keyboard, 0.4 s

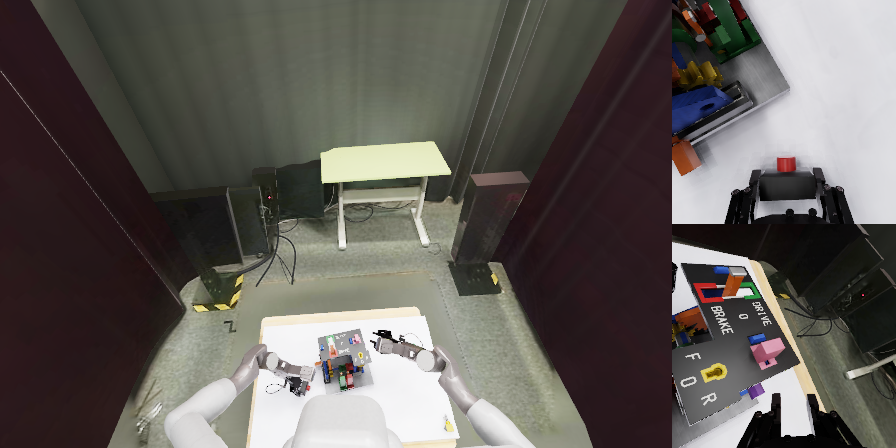R 114 1176 525, -66 52 54, 31 -47 83, 24. L -177 1359 404, 47 87 -12, -26 1 -96, 52. Camera 1386, -2 71 71, 100 3 0

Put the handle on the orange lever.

L> x41
